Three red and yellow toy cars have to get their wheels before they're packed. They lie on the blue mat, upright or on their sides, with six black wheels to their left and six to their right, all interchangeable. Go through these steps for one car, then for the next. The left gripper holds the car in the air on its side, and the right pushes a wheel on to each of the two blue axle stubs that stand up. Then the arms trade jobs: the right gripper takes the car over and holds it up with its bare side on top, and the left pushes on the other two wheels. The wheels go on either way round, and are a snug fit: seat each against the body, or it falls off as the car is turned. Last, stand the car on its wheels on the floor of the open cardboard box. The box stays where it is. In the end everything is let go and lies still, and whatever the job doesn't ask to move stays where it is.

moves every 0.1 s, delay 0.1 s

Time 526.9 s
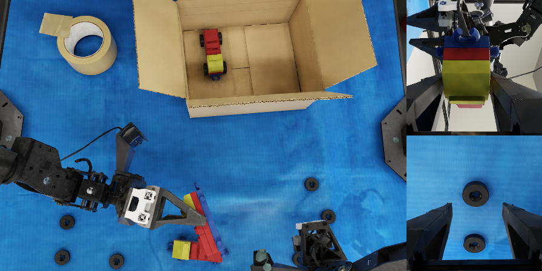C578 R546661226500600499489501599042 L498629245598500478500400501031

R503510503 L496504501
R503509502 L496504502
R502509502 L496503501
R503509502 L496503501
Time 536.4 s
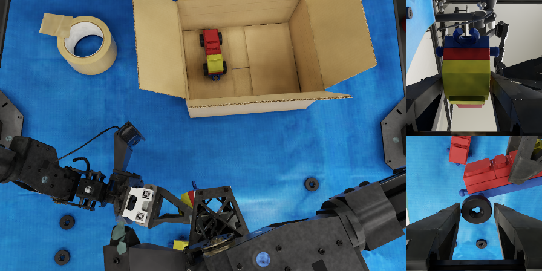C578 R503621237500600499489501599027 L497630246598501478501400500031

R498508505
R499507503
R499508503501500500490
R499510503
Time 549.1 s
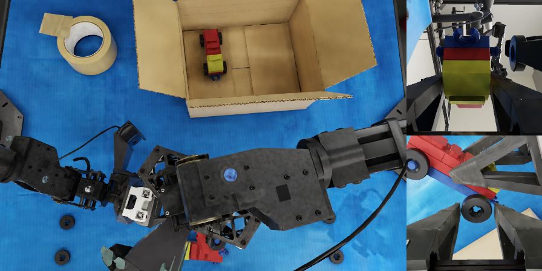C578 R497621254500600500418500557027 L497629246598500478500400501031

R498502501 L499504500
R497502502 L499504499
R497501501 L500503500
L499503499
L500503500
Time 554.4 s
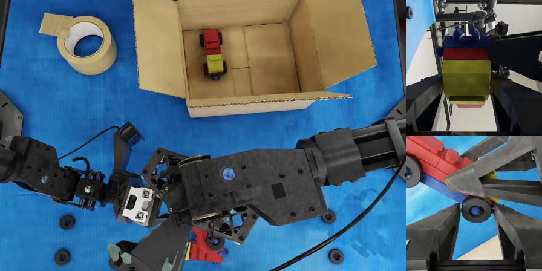C578 R496626254498600499417499556027 L497630246598501478502400501031

R500502500500500500524
R502502500500500499516
R502503500
R502502499
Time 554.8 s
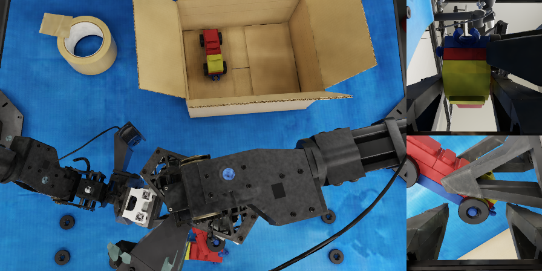C578 R496626254497600499417498556049 L497630245597501478501400500031

R501502500
R502502500
R502495500
R502488500 L500502501
R502470499500496500500
R502458498501491500500
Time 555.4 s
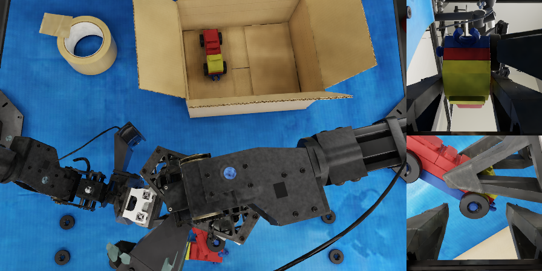C578 R496623254498600499417499555049 L497630245597501478501400500031

R504465488502478501500 L500500500498500505490
R505478481503468501500 L500501500496499509490
R505491471503462500500 L501498500490498518490
R506497468504460499500 L500496498486498525490
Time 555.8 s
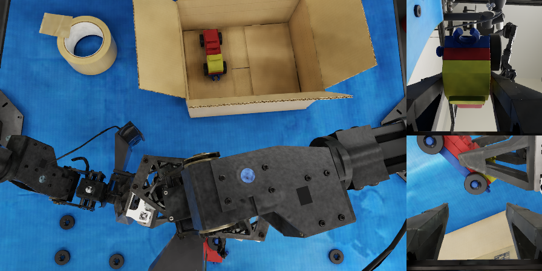C578 R497612252496600501404496529049 L497631246597509478510401503031

R505500467504460499500 L501494498481496531490
R505500470504461499500 L501495497478495535490
R505504473504464499500 L501496499477494538490
R505507478504468499500 L502495499477494538490
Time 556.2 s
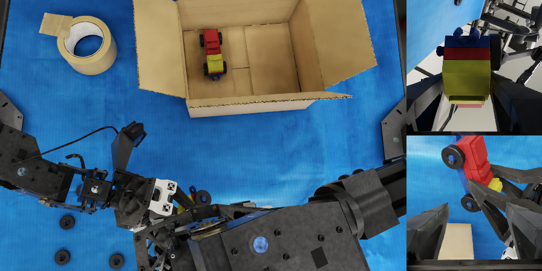C578 R498612242496600503402497478049 L497631244588541477546415525031

R504513486503474499500 L501493499478494538490
R503519496503479498500 L501493498478494539490
R503518503502487498500 L500494498480495538490
R504513504501493499500 L500496498482496536490
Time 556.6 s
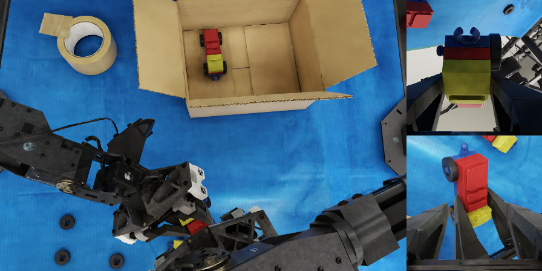C578 R499617238496600505414499448049 L498629243563570467575454547031

R503503504 L499499497485497531490
R504497502 L500499498488498527490
R503495502 L500499499492499519490
R504494501 L500499499494499514490
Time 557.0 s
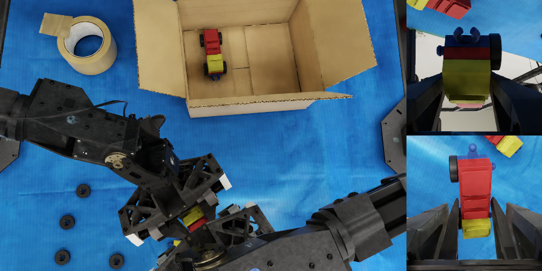C578 R499621238497600506417500445049 L498628243537582455584491553031

R503495501 L501498499496499507490
R503494501 L501499500498498504490
R503494501 L501500500498498502490
R502496501 L500500499499498502490
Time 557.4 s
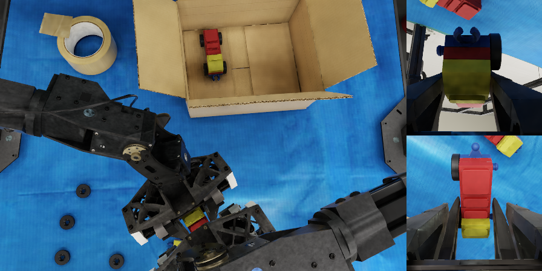C578 R499620238496600506417500445049 L498628243530583453585499553031

R502497501
R502497502
R502496500
R502497500 L501501499498498502490
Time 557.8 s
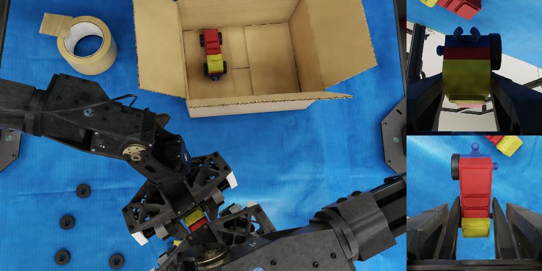C578 R499620238496600506417500445049 L498628243530583453585499553031

R502497501
R502497500
R501496500
R502498500
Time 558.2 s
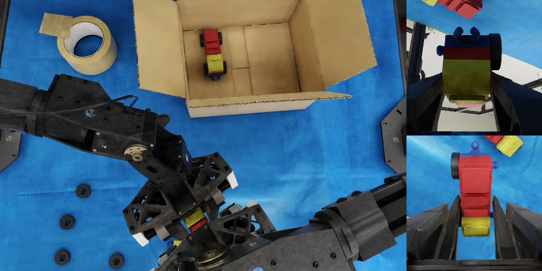C578 R499620238496600506417500445049 L498628242530583452584501554031

R502497501
R502497501
R502497501
R502497500
R502497501
R502498500
R502497501
R502497501
R502497501
R502497501
R502498500
R502497501
R502497500
R502499500
R503502500
R504510499
R503516501
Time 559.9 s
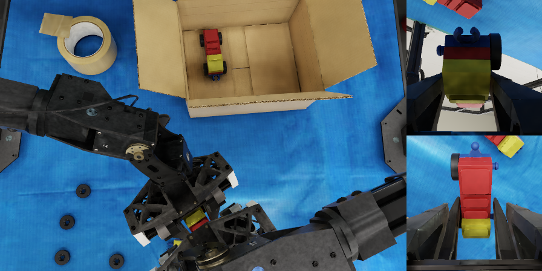C578 R499621239496600506417500445049 L498628242530583452584501554031

R502519502
R501517501
R502511500501500501500
R502508500
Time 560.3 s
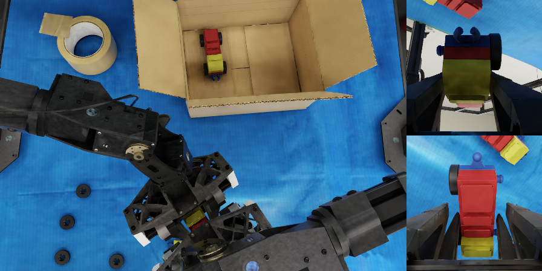C578 R500628239496600506417500444049 L498628242530583452584501554031

R502502499
R503499498
R502498500
R502496499
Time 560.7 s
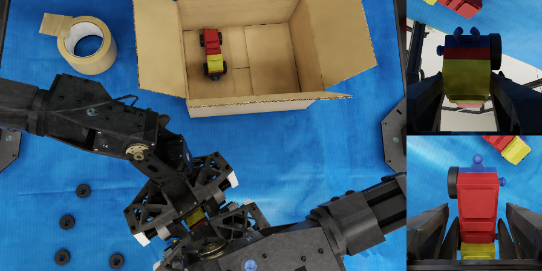C578 R500630239496600507417500444049 L498628242530583452584501554031

R502498499
R503499498
R502498498
R502499498
R502499499
R502499498
R501500498
R501498499
hold
R501498498
R502498499
hold
R502499499
R502499498
R502499499
R501499498
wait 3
R501498498
hold
R501500499501499501470
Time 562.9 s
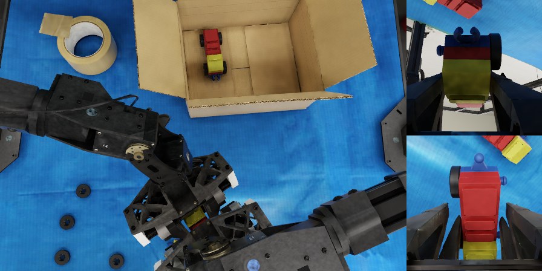C578 R500629239495600507417500445049 L498628242530583452584501554031

R500499499500500501470
R500499498500500500483
R501500498500500499490 L498501500
R501500499500500500490
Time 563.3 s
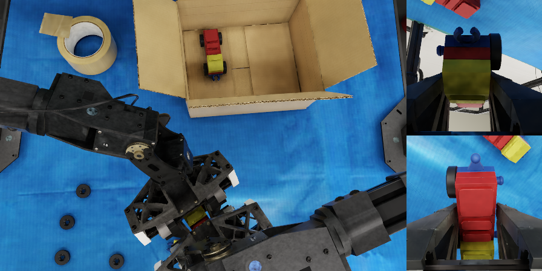C578 R500629239494600507417499445031 L498628243530582452584501555031

R501500498500500500490
R501499498
R502501498
L498500499
R502499499
R502499498
R502499498
R501499498
hold
R501498497
R501499497
R501499498
R501499498
R501499499
R501499498
hold
R501499498
R501499498
R501499498
R502499498
R501499498
R502500498
R502500498
R502500498
R502499497
R501499497
R502499499 L500500500501501500514
R501499498 L500500499500500500513
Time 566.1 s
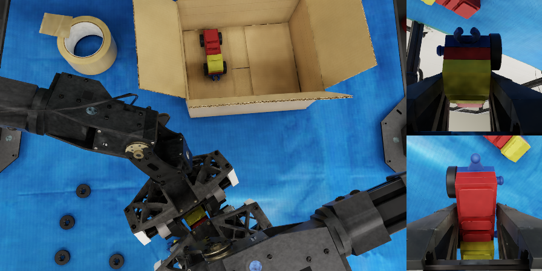C578 R500629240494600507417499445031 L498628243530583452584501555032

R502499497 L501500499500501500509
R501499498 L502499499
L503498499
L504498501
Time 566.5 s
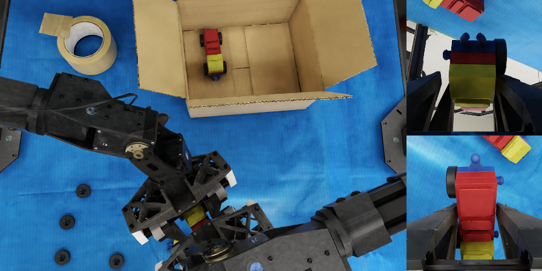C578 R500629239494600507417499445031 L497628243529583452584502554042

L504499500
L503499500
L502492503
L501486503
L498472510
L494458514
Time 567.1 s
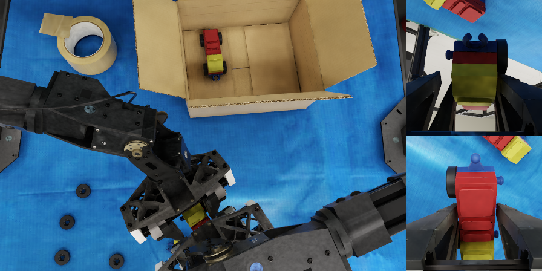C578 R500629239495600507417499445031 L496627244528584452584503553043

L475459514
L457465512
R500501500498500504490 L440484505506507497500
R500503500496500508490 L432501500513515497500
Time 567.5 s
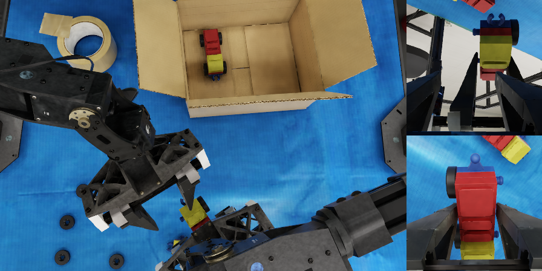C578 R500629239494600507417499445030 L485615248529583453585501552043

R500505499489500518490 L441522484520526496500
R499505500485501526490 L453535471524533495500
R498507500481503533490 L469548463525536497500
R497509502478505537490 L480551458524537498500
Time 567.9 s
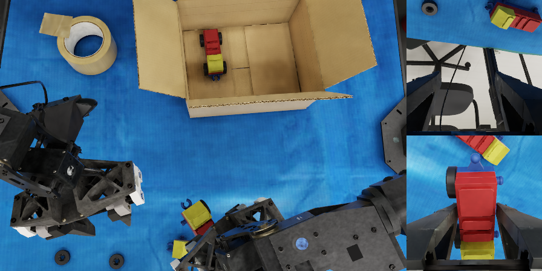C578 R501630238471596493420472446030 L464621242520592465597487522043

R498510503477507538490 L487558461523538501500
R498509503477508539490 L490561464522539502500
R499510504478508539490 L495559473519537503500
R500510504478507539490 L499558479517534504500
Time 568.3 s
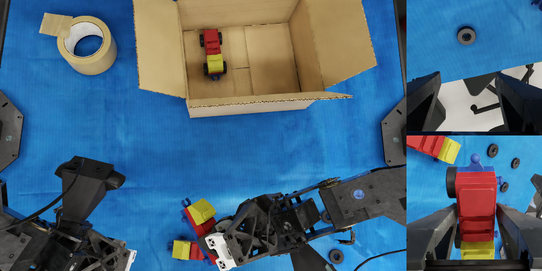C578 R500632238431567474441426467030 L457641229506599485595490472043

R501509506480507537490 L503552489512526503500
R502509504482507535490 L504545494508518503500
R503514505486506527490 L505533497505510501500
R504512503490504522490 L505523497502505500500
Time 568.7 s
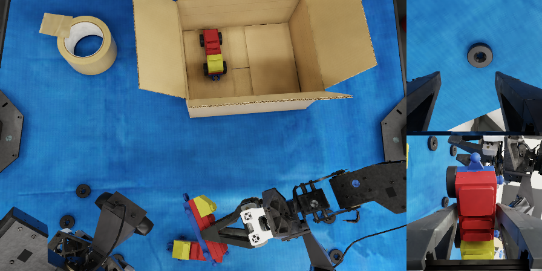C578 R500632240407523470479403490030 L455658226499600498583500445043

R504513501494502515490 L505514496501503499500
R504512500496501510490 L504509498
R503512500497501504490 L504505498
R503513500 L503504497
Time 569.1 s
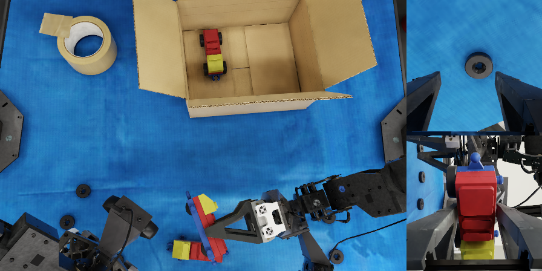C578 R500632240404501472499400499030 L456661225498600500582501443043

R503512500 L504503497
R503511500 L504504498
R503512500 L503504498
R502512501 L504503498
R503512500 L503504498
R502512500 L504503498
R502511500 L504503498
R503512499 L504503498
R503512499 L503503499
R502511499 L504503498
R502511499 L504503498
R503512500 L504504499
R503511499 L504504498
R502510500 L503504499
R503512500 L504503498
R502511499 L503504498
R502511499 L503503498
R502511499 L504503498
R502511499 L503503497
R502511500 L503504498
R502511500 L503503497
R502511499 L504503499
R503511499 L504504499
R503511500 L506505497
R503511500 L506508495
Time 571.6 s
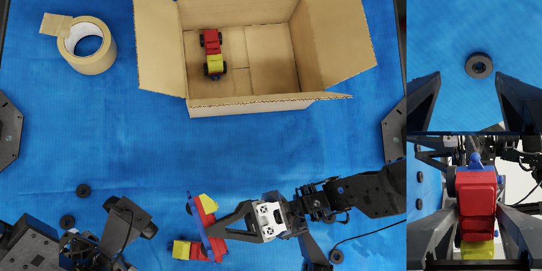C578 R500632240404500473500400500030 L456662225498600500582501442043

R502511500 L509508494
R502511501 L510508493
R503511500 L508508495
R502511500 L508509495
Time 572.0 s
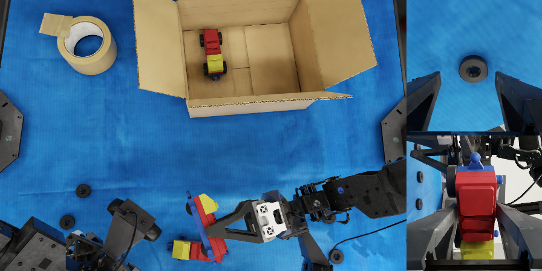C578 R500632240404500473500400500030 L457664224498600500582502442043

R503510500 L507510495
R503512500 L505510497
R502511500 L503510498
R502511500 L502508499
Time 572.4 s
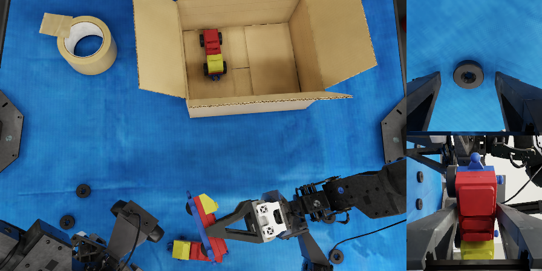C578 R500632240404500473500400500030 L458666224498600500582501442043

R502511499 L501510500
R502510500 L499511501
R502511500 L499511501
R502511499 L500511501
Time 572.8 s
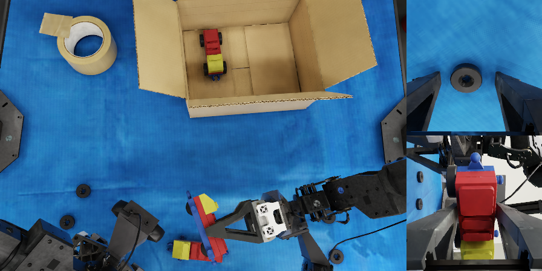C578 R500632240404500473500400500030 L458667224499600499582500443043

R502510499 L501510500
R503511499 L500500500500500500500
R502511499 L500500500
R502511500
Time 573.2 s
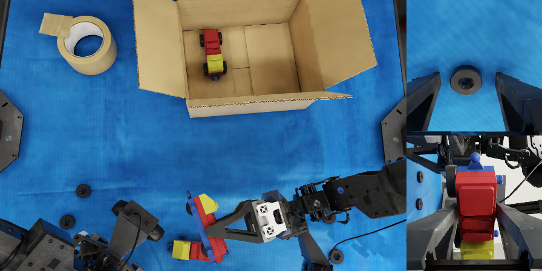C578 R500632240404500473500400500030 L458668224499600499582500443043

R503512499 L501502499
R502511500 L501502498
R502511500 L502500498
R502510500 L501502499500500499474
R502511500 L501502499500501499474
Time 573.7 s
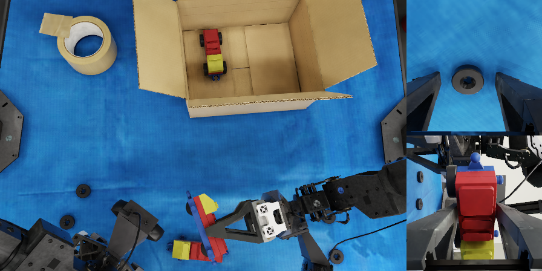C578 R500632240404500473500400500030 L458668224499600499582501443037

R502511499 L501502499500500500485
R503511499 L500502500500500500491
R503510500 L501502499500501500491
R502511499 L501502499500501499491
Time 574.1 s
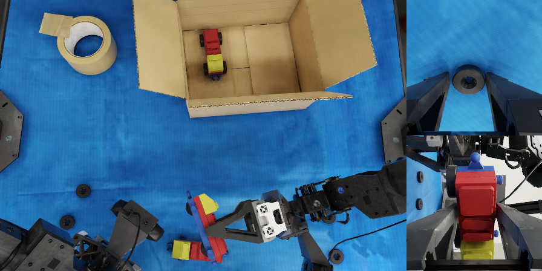C578 R500632241404500473500400500030 L458668224499600499582501443027

R502509499 L501502500
R502508500 L501502499
R502508500 L502494500
R502508500 L501487499
R502508499 L501469499
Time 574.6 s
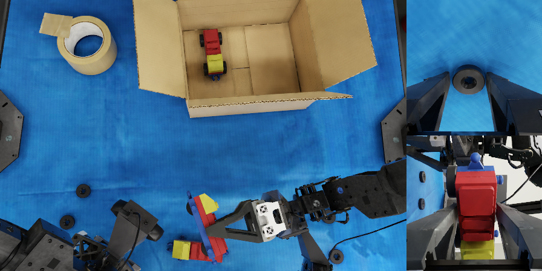C578 R500633241404501473499400500030 L457667224498600499582501443027

R502508500 L504454498
R502508499 L506437496
R502507500 L508428496499501497490
R502507499 L514425499499501497490
